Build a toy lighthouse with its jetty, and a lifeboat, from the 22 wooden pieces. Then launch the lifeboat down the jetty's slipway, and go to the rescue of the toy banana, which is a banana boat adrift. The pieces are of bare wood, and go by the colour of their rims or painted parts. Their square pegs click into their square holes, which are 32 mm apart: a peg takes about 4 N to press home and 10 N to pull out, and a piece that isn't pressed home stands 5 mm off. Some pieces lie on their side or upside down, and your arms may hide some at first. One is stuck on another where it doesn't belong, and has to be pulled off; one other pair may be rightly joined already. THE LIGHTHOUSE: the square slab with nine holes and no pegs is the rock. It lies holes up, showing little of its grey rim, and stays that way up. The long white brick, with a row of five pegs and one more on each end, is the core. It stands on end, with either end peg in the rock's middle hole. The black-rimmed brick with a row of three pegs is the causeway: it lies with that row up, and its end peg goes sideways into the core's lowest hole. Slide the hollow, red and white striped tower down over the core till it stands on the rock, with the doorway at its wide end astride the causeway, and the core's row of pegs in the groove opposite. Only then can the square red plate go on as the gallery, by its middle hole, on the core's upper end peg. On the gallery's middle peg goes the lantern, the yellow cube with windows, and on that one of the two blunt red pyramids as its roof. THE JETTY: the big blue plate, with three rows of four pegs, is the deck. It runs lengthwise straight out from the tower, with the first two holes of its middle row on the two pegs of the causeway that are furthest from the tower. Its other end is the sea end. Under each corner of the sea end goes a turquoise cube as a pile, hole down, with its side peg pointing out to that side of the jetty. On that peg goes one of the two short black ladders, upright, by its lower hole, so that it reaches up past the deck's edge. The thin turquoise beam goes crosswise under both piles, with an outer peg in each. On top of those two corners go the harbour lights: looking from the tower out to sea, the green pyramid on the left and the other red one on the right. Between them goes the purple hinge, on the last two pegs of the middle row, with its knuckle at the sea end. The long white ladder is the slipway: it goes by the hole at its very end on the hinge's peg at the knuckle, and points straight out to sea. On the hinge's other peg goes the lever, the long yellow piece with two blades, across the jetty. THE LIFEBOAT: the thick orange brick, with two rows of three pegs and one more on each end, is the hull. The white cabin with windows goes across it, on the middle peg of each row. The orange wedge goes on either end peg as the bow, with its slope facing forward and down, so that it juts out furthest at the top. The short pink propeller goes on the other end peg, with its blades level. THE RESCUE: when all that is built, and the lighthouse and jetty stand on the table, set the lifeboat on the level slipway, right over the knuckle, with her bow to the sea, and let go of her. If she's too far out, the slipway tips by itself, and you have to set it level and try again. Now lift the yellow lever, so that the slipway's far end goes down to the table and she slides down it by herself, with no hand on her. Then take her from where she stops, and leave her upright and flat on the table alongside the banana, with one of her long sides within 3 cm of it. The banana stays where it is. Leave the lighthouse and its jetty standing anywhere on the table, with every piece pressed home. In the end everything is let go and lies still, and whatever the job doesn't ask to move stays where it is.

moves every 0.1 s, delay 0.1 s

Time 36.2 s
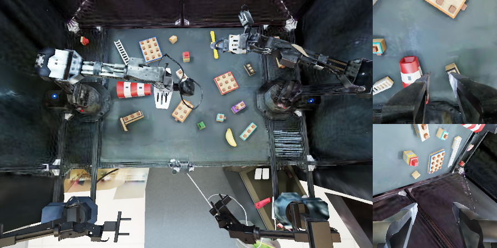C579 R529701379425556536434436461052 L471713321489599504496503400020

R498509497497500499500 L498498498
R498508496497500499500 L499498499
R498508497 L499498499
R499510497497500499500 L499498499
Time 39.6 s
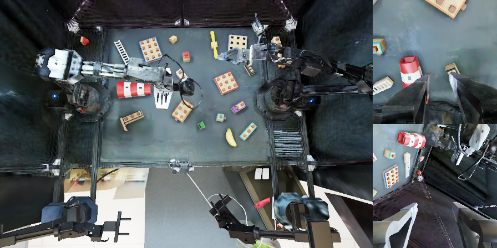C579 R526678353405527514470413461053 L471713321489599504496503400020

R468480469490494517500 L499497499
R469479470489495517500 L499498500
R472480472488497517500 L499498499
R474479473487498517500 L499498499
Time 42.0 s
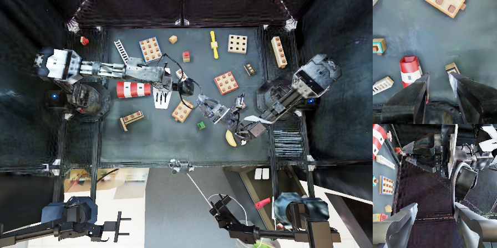C579 R508697320428494569505400497053 L471712321490599504496504400020

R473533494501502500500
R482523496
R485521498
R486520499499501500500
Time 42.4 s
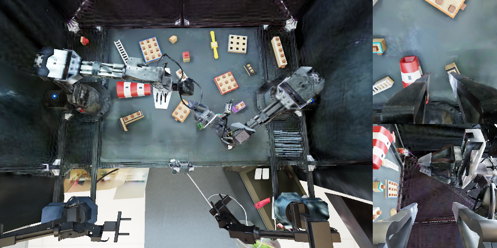C579 R501705319429493571505400496053 L471712321490599504496504400020

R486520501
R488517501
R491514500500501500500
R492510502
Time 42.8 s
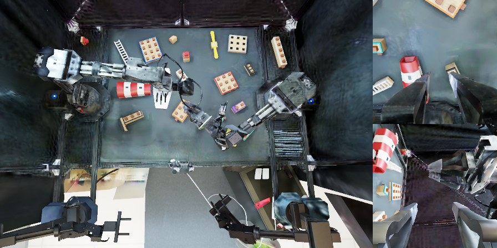C579 R496710319430494571505400497053 L471712321490599504496504400020

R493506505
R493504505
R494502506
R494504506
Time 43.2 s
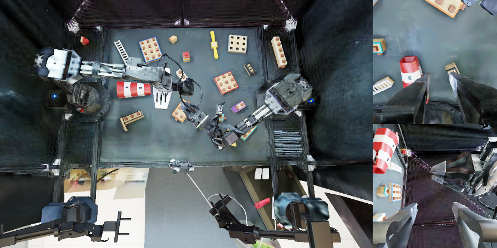C579 R494710320431494572505400496053 L471712321490599504496504400020

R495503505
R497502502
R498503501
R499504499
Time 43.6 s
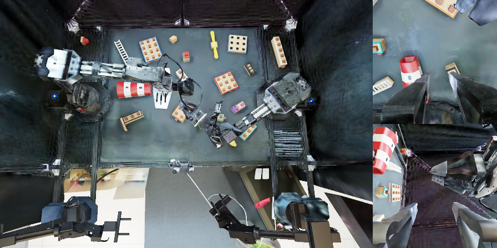C579 R493711321431494572505400496053 L471712321490599504496504400020

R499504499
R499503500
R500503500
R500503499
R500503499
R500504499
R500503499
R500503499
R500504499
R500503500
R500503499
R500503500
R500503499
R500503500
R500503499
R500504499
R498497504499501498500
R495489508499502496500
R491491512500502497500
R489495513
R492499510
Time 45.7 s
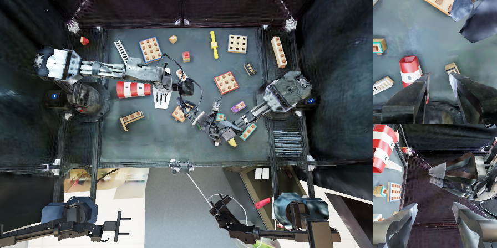C579 R490709325432496573502400496053 L471712321490599504496504400020

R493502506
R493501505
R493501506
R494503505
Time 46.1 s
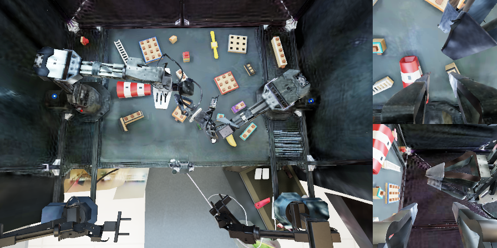C579 R488708327432496573503400497053 L471712321490599504496504400020

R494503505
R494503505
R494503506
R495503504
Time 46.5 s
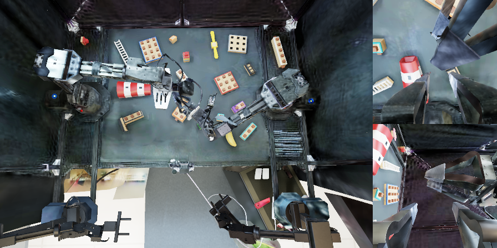C579 R486708329432496573503400497053 L471712321490599504496504400020

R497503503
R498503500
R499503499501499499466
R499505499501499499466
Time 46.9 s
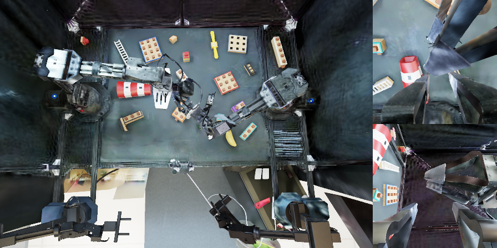C579 R485708330432496573503400497041 L471712321490599504496504400020

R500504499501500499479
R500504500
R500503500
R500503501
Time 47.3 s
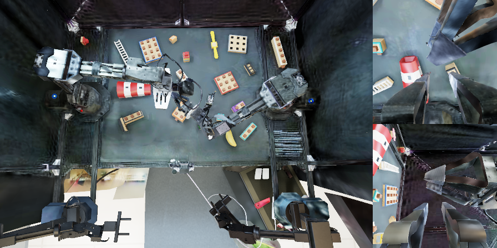C579 R485708330431495573502400496020 L471712321490599504496504400020

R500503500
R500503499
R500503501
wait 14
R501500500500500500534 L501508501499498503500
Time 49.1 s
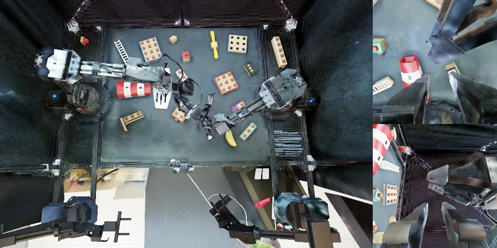C579 R485709330432495573502400495020 L471712321490599504496504400020

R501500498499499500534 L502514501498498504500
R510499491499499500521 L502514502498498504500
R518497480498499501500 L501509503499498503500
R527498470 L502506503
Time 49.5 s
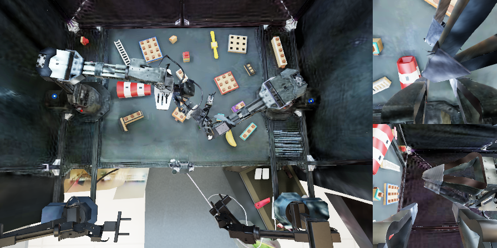C579 R487709329432496574501400496052 L471714321487599502497502400020

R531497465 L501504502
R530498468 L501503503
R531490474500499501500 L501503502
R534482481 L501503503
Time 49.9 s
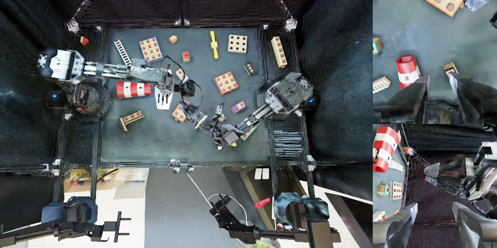C579 R496709318432496573502400497052 L471715321486599502497502400020

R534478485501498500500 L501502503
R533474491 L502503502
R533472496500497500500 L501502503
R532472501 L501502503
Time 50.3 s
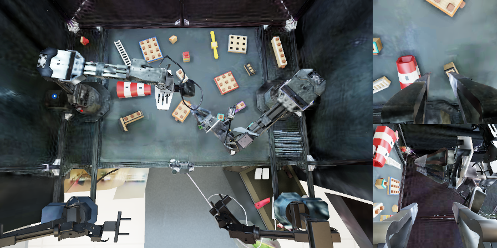C579 R507700314430496572502400496052 L471715321486599502497502400020

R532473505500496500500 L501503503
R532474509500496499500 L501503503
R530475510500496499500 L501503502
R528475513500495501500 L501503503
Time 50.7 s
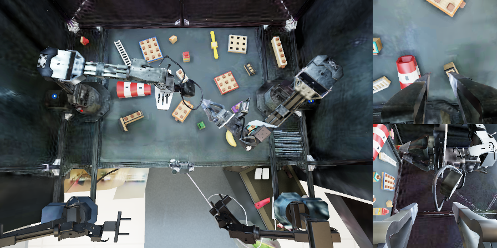C579 R517690317428496569502400497052 L471715321486599502497502400020

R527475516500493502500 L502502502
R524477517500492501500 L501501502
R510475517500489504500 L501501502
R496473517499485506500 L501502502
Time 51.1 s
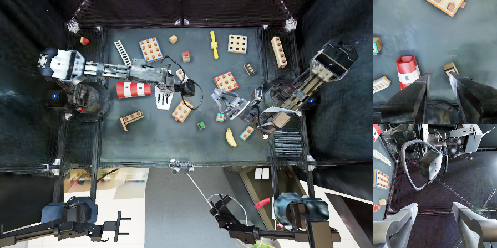C579 R524680323423495563506400499052 L471715321486599502497502400020

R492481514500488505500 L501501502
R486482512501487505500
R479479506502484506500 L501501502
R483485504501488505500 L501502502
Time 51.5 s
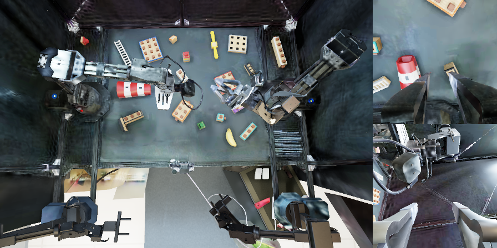C579 R519671328414489549514401502052 L471715321486599502497502400020

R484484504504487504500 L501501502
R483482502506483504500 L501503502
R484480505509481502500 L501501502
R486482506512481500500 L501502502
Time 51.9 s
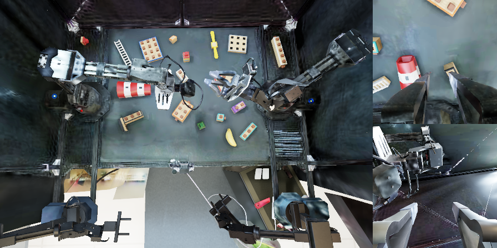C579 R513662330408480533521402501052 L471715321486599502497502400020

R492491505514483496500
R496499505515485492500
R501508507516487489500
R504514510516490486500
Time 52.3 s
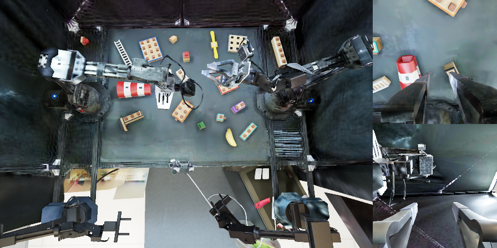C579 R512657333403480512518403487052 L471715321486599502497502400020

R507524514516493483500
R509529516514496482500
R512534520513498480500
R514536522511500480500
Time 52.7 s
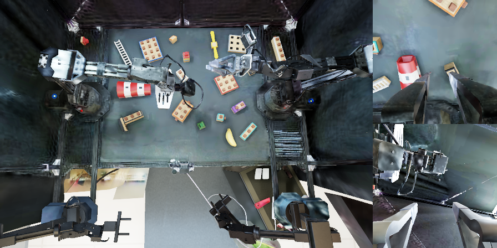C579 R516662339400496504503405469052 L471715321485599502498502400020

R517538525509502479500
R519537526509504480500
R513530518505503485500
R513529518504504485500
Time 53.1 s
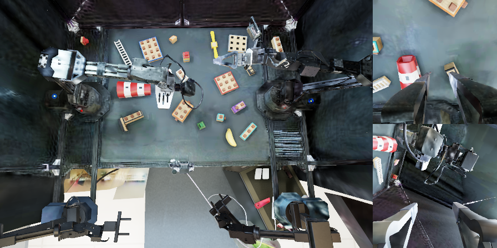C579 R522671347401515508483411458052 L471715321485599502498502400020

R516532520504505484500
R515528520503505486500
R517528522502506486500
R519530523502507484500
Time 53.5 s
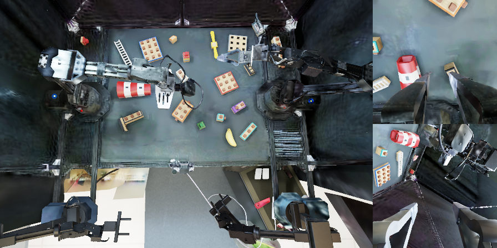C579 R528677354405528515469417454052 L471715321485599502498502400020

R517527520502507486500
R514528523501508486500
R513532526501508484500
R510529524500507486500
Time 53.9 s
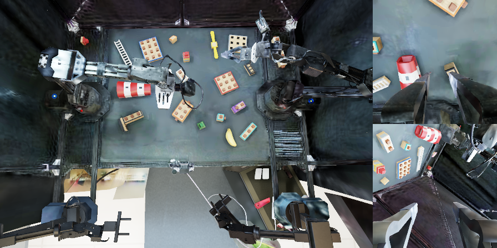C579 R535684362412541524452426453052 L471715321485599502498502400020

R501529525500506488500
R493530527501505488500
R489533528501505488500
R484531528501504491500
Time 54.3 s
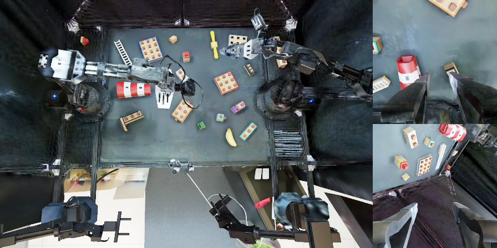C579 R535694371421553531439435455052 L471715321485599502498502400020

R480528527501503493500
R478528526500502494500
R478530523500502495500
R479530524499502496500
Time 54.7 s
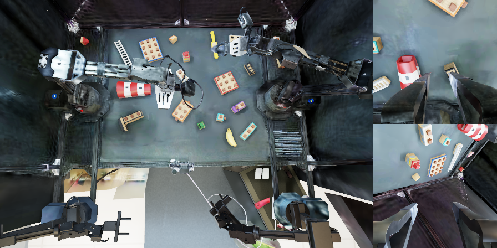C579 R529704379426558534433441455052 L471715321485599502498502400020

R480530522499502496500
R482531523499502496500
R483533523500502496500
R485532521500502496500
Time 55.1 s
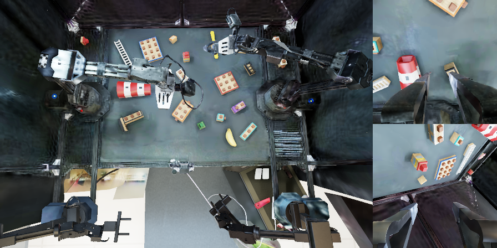C579 R522715386430562535429446455052 L471715321485599502498502400020

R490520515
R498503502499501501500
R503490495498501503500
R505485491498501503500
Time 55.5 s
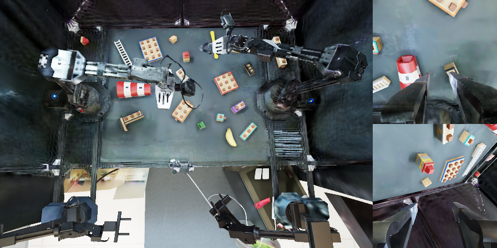C579 R521718389431563536428446456052 L471715321485599502498502400020

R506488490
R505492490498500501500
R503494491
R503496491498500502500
